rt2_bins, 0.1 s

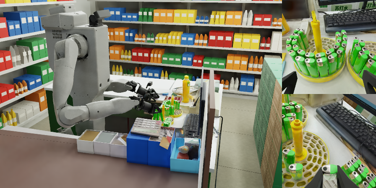R 534 17 119, 64 61 -46, 76 -60 26, 18. L 445 238 119, 93 -1 -36, -2 -100 -2, 89. Camera 1004 -1660 877, -32 88 -34, 94 34 0

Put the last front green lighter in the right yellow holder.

0 127 130 128 124 126 142 238 128 128 128 128 128 128 3
